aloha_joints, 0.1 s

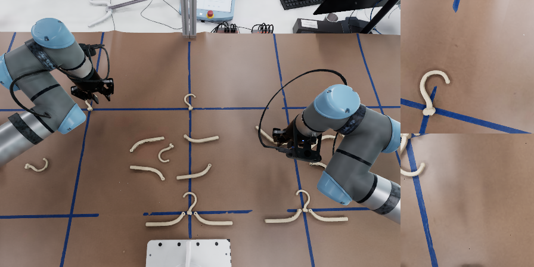R joints 40 -79 110 -83 117 -107, 415 -338 83, 0 0 -100, 23 97 0, 32. L joints -51 -124 -81 -99 -124 -64, 604 306 86, 0 0 -100, 24 -97 0, 39. Camera 190 -22 798, 36 -3 -93, -3 -100 2
[-0.895, -2.160, -1.416, -1.724, -2.164, -1.121, 0.45, 0.691, -1.384, 1.913, -1.443, 2.035, -1.876, 0.37]

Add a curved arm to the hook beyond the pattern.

[-0.906, -2.128, -1.397, -1.769, -2.169, -1.125, 0.44, 0.697, -1.341, 1.849, -1.427, 2.039, -2.050, 0.37]
